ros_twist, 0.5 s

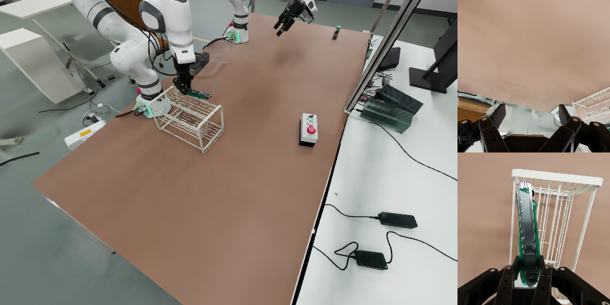R 271 -542 235, -11 -1 -99, 9 -100 0, 37. L 454 66 301, -53 -31 -79, 51 -86 0, 88. Camera 814 -1087 757, -30 51 -80, 87 50 -1

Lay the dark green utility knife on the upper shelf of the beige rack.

right_twist: {linear: {x: -0.006, y: -0.001, z: -0.021}, angular: {x: 0.00, y: 0.00, z: 0.00}}
right_gripper: {position: 0.000}
left_twist: {linear: {x: 0.000, y: 0.000, z: 0.000}, angular: {x: 0.00, y: 0.00, z: 0.00}}
left_gripper: {position: 0.088}
